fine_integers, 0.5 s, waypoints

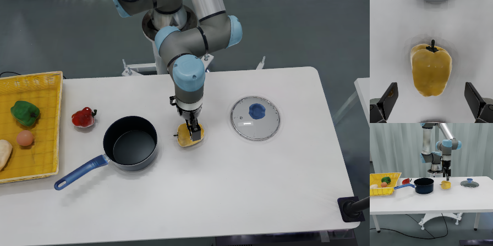R 443 323 89, 0 0 -100, -73 -68 0, 88. Camera 829 523 992, -39 -22 -90, -46 89 -2
44300,32293,8946,28811,-12501,-19,8800

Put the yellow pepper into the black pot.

44259,32293,2821,28817,-12479,-20,8772
